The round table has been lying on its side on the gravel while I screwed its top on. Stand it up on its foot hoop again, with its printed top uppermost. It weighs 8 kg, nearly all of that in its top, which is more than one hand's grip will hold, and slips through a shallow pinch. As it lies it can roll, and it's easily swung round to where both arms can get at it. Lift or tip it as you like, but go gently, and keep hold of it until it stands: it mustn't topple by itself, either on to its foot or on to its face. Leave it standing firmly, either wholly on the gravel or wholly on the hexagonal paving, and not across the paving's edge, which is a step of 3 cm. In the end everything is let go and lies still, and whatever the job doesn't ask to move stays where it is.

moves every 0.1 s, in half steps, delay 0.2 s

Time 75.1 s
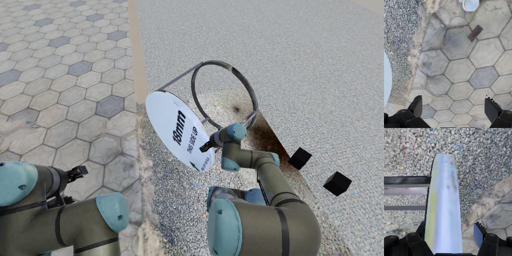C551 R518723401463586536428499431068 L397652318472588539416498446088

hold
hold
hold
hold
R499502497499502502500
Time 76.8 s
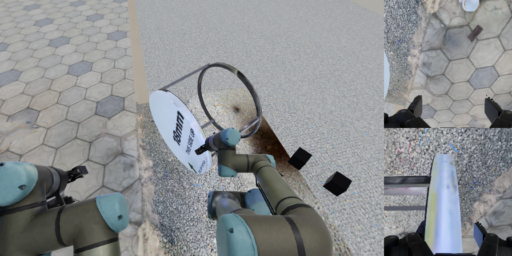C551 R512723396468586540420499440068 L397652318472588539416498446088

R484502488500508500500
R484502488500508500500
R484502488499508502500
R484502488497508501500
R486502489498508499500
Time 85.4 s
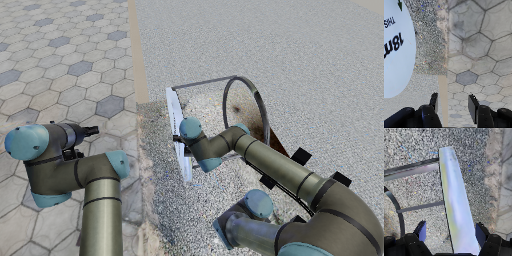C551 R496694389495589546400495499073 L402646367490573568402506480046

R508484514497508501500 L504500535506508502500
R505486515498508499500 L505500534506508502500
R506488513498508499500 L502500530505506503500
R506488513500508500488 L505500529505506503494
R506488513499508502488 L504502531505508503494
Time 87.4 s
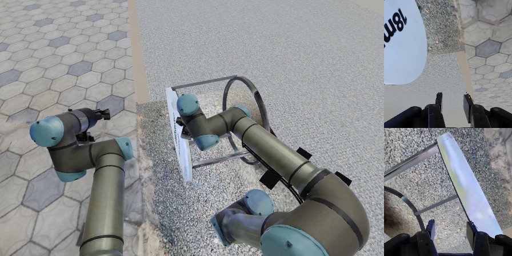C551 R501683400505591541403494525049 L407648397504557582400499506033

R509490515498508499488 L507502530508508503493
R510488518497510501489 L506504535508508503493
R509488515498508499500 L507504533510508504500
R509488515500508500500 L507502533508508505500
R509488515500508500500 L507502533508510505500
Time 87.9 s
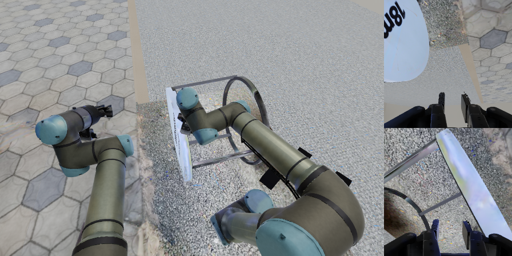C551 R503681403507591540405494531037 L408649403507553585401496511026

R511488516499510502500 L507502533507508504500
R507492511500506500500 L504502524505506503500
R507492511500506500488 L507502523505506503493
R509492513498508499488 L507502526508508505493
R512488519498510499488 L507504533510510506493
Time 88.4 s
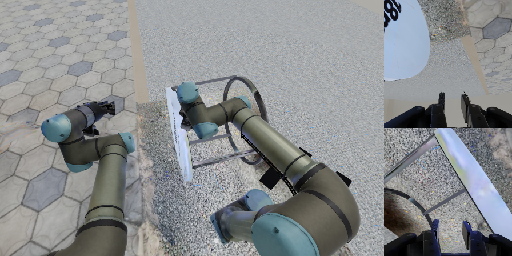C551 R505679406509591540407494535036 L410650409511549587402492516026

R512488519498510499500 L507504533510510506500
R512488519500510500500 L509504534508510505500
R513488517500510500500 L509504531510508504500
R510492514500508500500 L507504526508506503500
R511492516500508500488 L508504524507508504493
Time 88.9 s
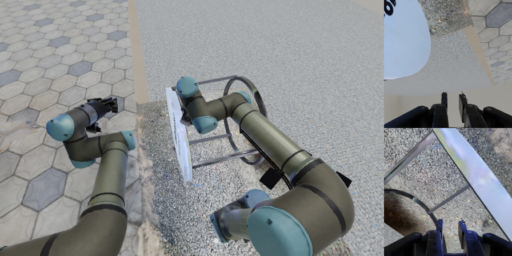C551 R507676410513592538410495543025 L412651416515543589404487523019

R513490517500510500488 L509504527508510505493
R515488521500512500488 L510504532510510506493
R515488521498512499500 L510504532512510507500
R515488521498512499500 L510504532510510506500
R514488519498510499500 L510504530510510506500
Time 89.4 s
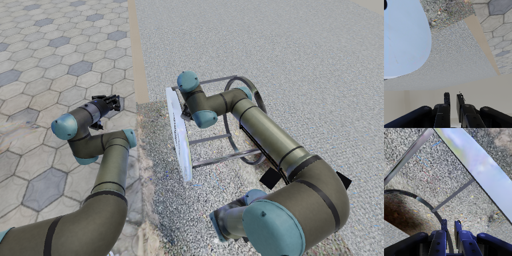C551 R510674414516592536414495550012 L414652423520536591406480529012

R514490519500510500488 L510504530510508506493
R517490522501510498488 L511504528511508509493
R519488526501512498489 L513504532512510507494
R519488526501514498500 L513504532512512507500
R520488524500514500500 L513504532512512507500
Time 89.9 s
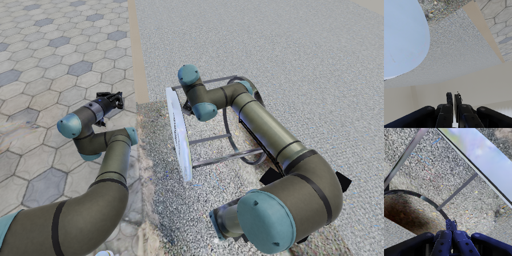C551 R513672419520592534418496557001 L416653430525530592410472534006

R520488524498514499500 L511506528511510509495
R520488524498512499500 L512506526512510507495
R519490526499512497500 L515504526514510509495
R522490526501512498500 L515504526514510509500
R522490526501512498500 L515504526512510510500
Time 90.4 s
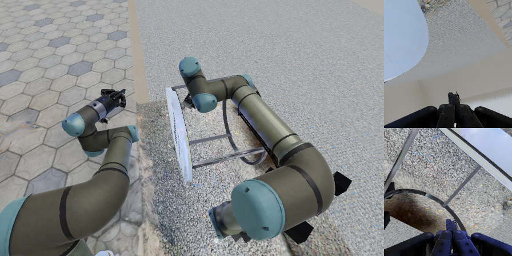C551 R517669423523592532424497565001 L419654435531524592414464538001

R515492517500508500500 L510504518507506507500
R514494516501508498500 L509502515508506505500
R516494520501510498500 L509502515508508505500
R522492526501512498500 L513504520512510507500
R523492527499512497500 L512504519511510509500
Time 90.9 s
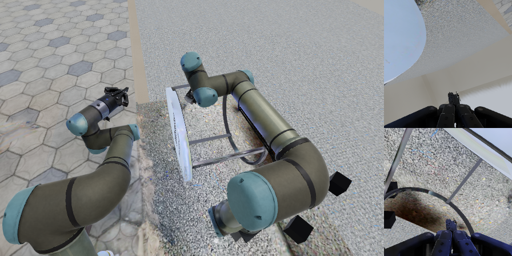C551 R521668428527591531429497570001 L421655439535518592419457539001

R524492525499512497500 L513504517512508507500
R519494519501510498500 L512502515508506505500
R517494518501508498500 L510504514508506505500
R518494521501508498500 L512504515509508508500
R523494527501510498500 L514506516512510510500
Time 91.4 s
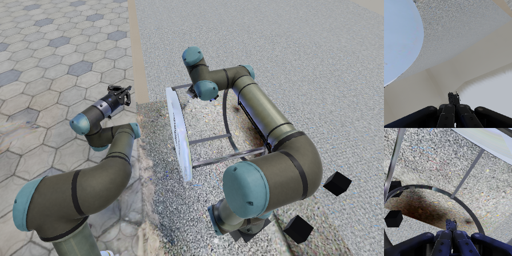C551 R525666432530591529435498576001 L424655443540513591424449541001

R524494525501512498500 L513504513512508510500
R524494525501512498500 L513504513512508507500
R519496519499508497500 L511504512508506505500
R520496520501508498500 L511506512510506506500
R520498520502508497500 L512506510509506508500
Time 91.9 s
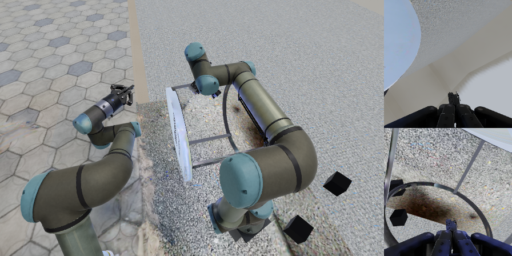C551 R530665438534590526441498581001 L427656446545508589431440540001

R524496525502510497500 L515506510512508510500
R524496525500510496500 L515506510511508509500
R524496525499510497500 L515506510514508509500
R520498520501508498500 L511504509508506505500
R520498520501506498500 L512506507510506506500
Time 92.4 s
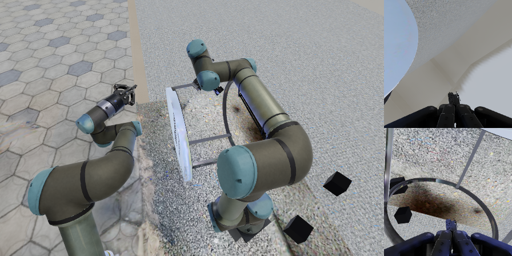C551 R535664443538589524447499585001 L430657448550503587437432538001

R522498521502508497500 L513508506509506508500
R526498523502508497500 L517510506512508510500
R526498523502510497500 L517508506511508509500
R526498523502508497500 L517508506514508509500
R520498520502508497500 L511508505510506506500
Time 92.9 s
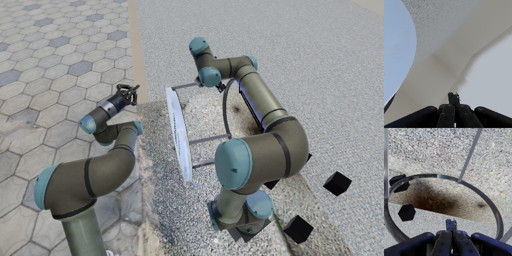C551 R540664448541588523452499588001 L433659449554499584444425536001

R522500518499506497500 L512510503510506506500
R523500519501506498500 L512510503509506508500
R527502522500508496500 L515512502512508510500
R527502522502508497500 L517512503514508509500
R526502523500508496500 L518514502514508509500
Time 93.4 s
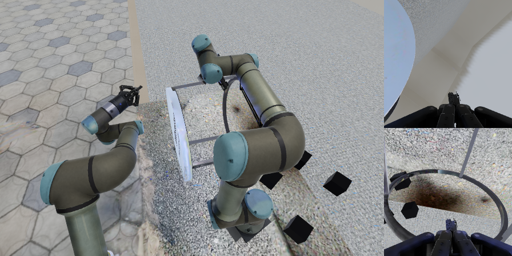C551 R545664452544587522457499590001 L436661450559496581450419532001

R522500518501506498500 L513510501508504505500
R520500520502506497500 L512512500509504508500
R524502518502506497500 L514514500510506506500
R528504523503506495500 L517520499512508510500
R528504523502506497500 L518518497512506507500
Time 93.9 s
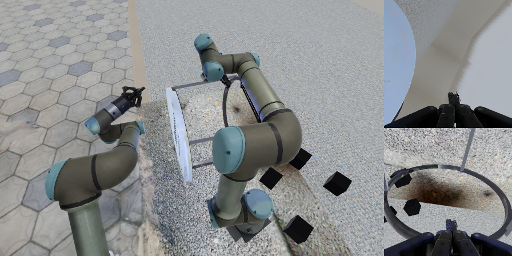C551 R550664456547586520461500592001 L438663450562493578456414527001

R526502523500506496500 L515518498512506510500
R522502518 L513514499510504506500
R521504516500504496500 L513516499510506506500
R525506516502504497500 L515520495510506506500
R528508520503506495500 L519526496512506510500
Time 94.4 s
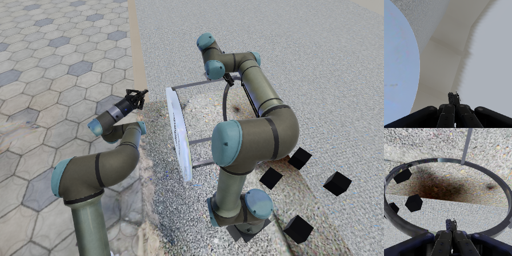C551 R556665460551584519465500594001 L442667449566490574463410521001

R529508521502506497500 L519524496512506510500
R528508520500506496500 L519524496514506509500
R523504517 L515520495510506506500
R521504516500504496500 L513522494510504506500
R522506514 L513524494510504506500
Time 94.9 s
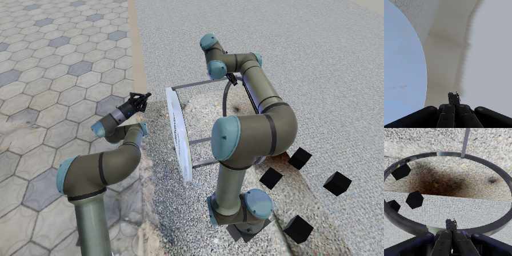C551 R561666464554582518469500595001 L446672448570487570469406514001

R527508517503504495500 L519528493512506507500
R527510517 L519528493512506507500
R527512517500504496500 L519528493511506509500
R524512515500502496500 L517528492512504507500
R522510514 L519528493512504507500
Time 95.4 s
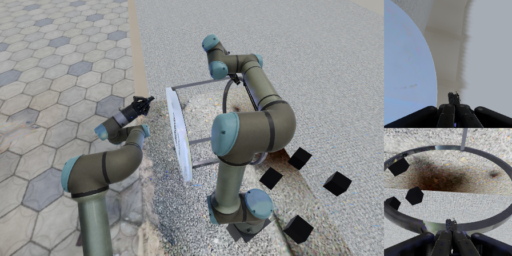C551 R567668468557581517471500596001 L449678446574486566476403506001

R521512511500502496500 L519528493510504506500
R522514509 L518528495509504508500
R521514508 L516526493508504505500
R518510509501502498500 L514524492508504505500
R516512508 L513520494507504504500
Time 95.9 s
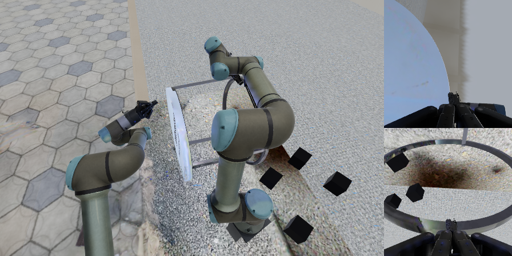C551 R571670470559579517472500596001 L453684445577485562481402499001

R515510507 L513518494507504504500
R513510506499500497500 L512518496505502503500
R511508505 L509516496505502503500
R511508505 L509516496505502503500
R508506503 L507512497
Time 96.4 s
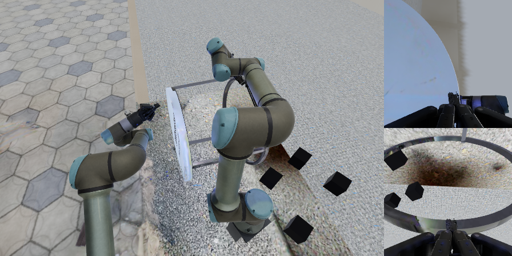C551 R574672471560578517473500596001 L455687444578484560484401495001

R508508503 L508510498
R506508502 L507508500502500501500
R508508503 L510510499
R506508502 L508510498501502503500
R506508502 L507510500
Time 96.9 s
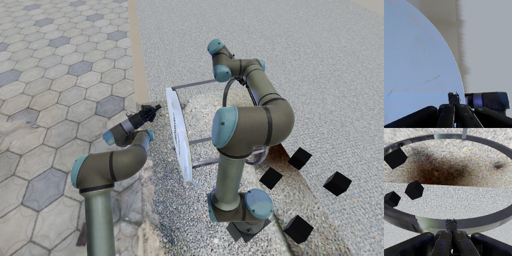C551 R575673472560578517473500596001 L457689443579484559485401493001

R504508500501502498500 L507508500502502501500
R506506502 L506506502
R506506502 L507506500
R503506502 L504506500
R504506500 L506506499502500501500
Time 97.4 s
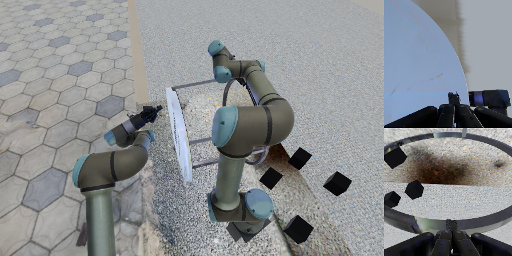C551 R576674472561578517473500596001 L458690443580484558485401492001

R504506500 L506506499
R504504500 L506508499
R504504500 L504508500
R504504500 L504508500502500501500
R504506500 L504506500
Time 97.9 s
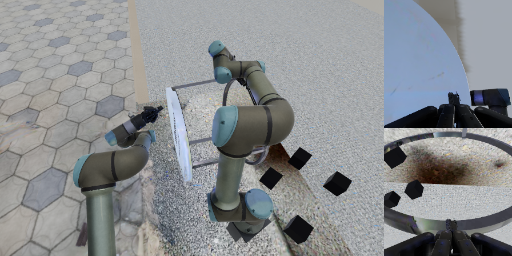C551 R577675472561578517473500596001 L459691443580484558486401491001

R503506502 L506506499
R503506502 L506506499502502501500
R504506500 L506506499
R503504499 L504504500
hold
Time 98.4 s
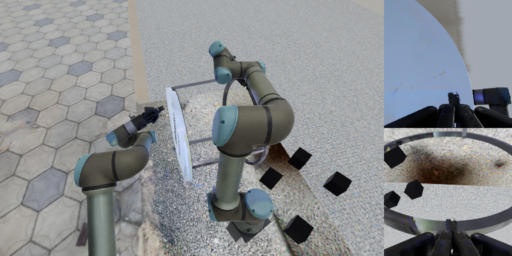C551 R577675472561578517473500596001 L460692443580483557487401490001

hold
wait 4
R503500502
R503500502 L502500501
R506498502 L503500502
R506498502 L504500500
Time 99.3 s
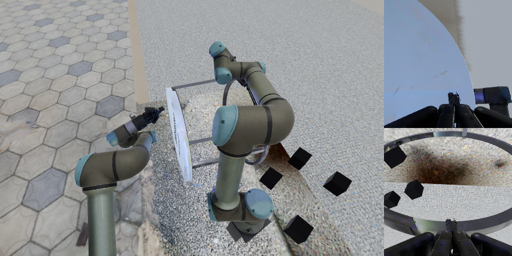C551 R578676472561578517474500596001 L461692443580483557487401490001

R506498502 L504500500
R505496503 L504500500
R503498502 L504498500
R505496503 L504498500
R506498502 L504498500
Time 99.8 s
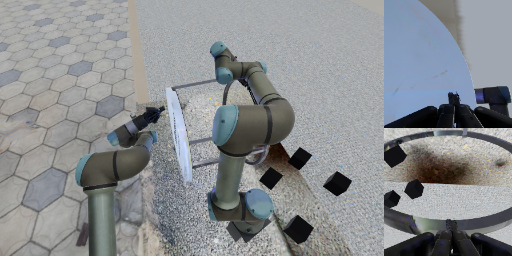C551 R579675473561578517474500596001 L462692443580483557487401490001

R506498502 L504496500
R505498503 L504496500
R503498502 L504496500
R506498502 L503496502
R506498502
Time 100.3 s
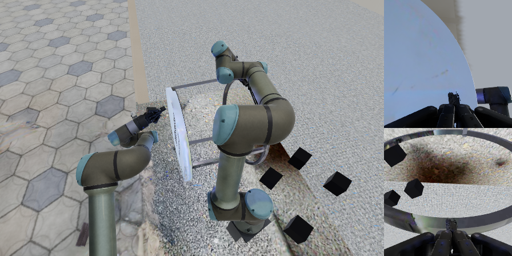C551 R580675473561578517474500596001 L463692443580483557487401490001

R505498503 L503496499
R503500502 L504496500
R503500502 L504496500
R506500502 L504496500
R506500502 L504496500
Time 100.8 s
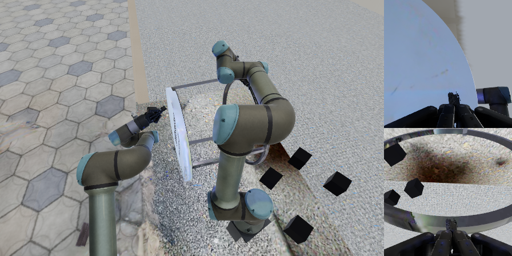C551 R581675473561578517474500596001 L463692444580483557487401490001

R506502502 L506496502
R505502503 L504498500
R506502502 L504498500
R506502502 L504498500
R504500500 L504496500
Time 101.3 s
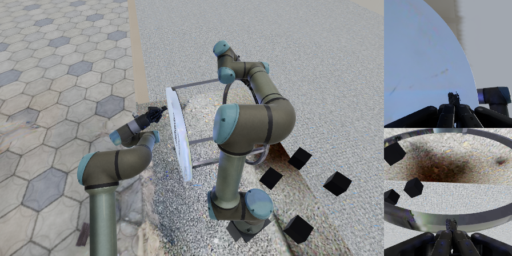C551 R583675474561578517474500596001 L465692444580483557487401490001

R503500502 L504496500
L503496499
R503502502 L503496502
R504504500 L503496502
R506504502 L504496500
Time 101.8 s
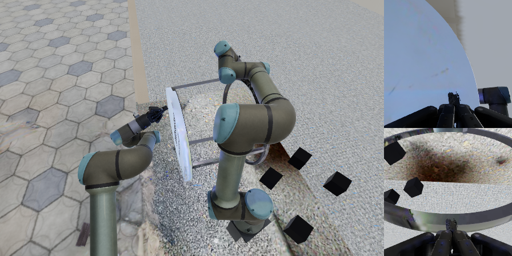C551 R583676474561578517474500596001 L465692444580483557487401490001

R504504500 L504496500
R503504502 L503496499
R503504502 L504496500
R503506502 L503496499
hold
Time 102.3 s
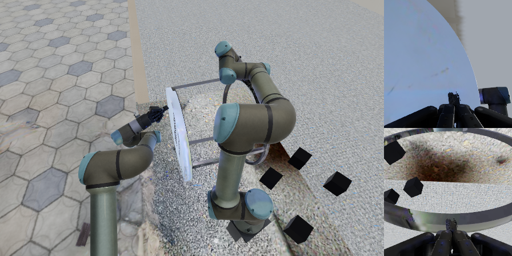C551 R584676474561578517474500596001 L466692444580483557487401490001

hold
hold
hold
hold
hold
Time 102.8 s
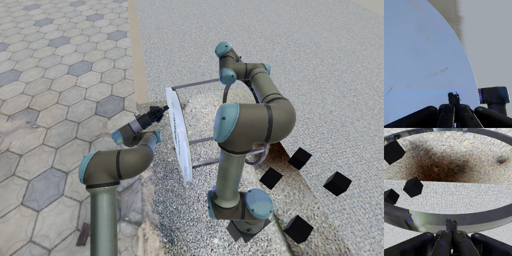C551 R585677474561578517474500596001 L467691444580483557487401490001

L502500501
R500502500
R500504500
R498504499 L502500501
R500502500 L503500502
R500502500 L503500502
hold
R502502501 L502500501
L502500501
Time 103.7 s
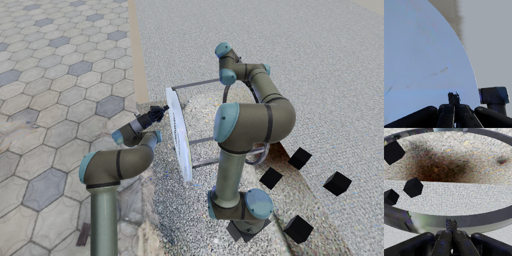C551 R585678474561578517474500596001 L467691445580483557487401490001

R503502499 L504500500
hold
R503502499
R500500500
hold
R498498499
hold
R498496499
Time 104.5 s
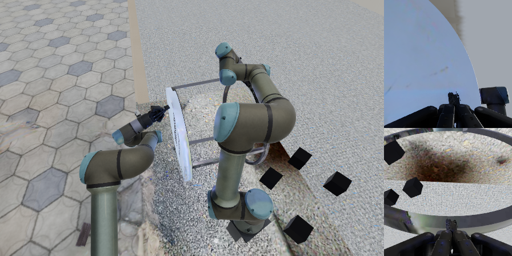C551 R585678474561578517473500596001 L468691445580483557487401490001

R497494501
R497494501
R497496501
hold
L502500501
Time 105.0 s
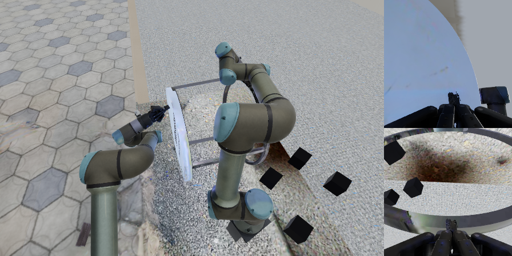C551 R585678474561578517474500596001 L468691445580483557487401490001

R500498500
R502500501
L503500502
L503500502
R503502499 L503500502
L502500501
R502502501 L503500502
R502502501
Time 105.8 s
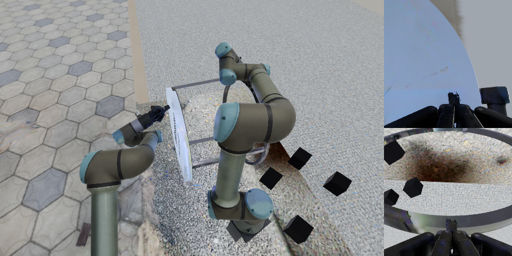C551 R585678474561578517474500596001 L468691445580483557487401490001

R500500500 L500500500
L500500500
hold
R498498499
R498496499
R498494499
R497494501
R497496501
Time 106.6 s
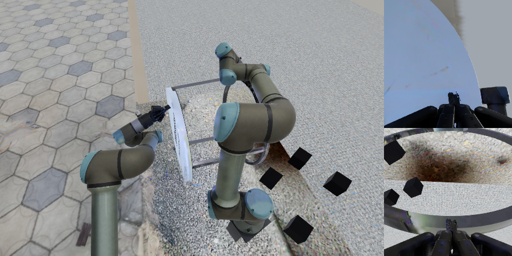C551 R585678474561578516474500596001 L469691445580483557487401490001

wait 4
L502500501
hold
L503500502
hold
L504500500
hold
L504502500
hold
hold
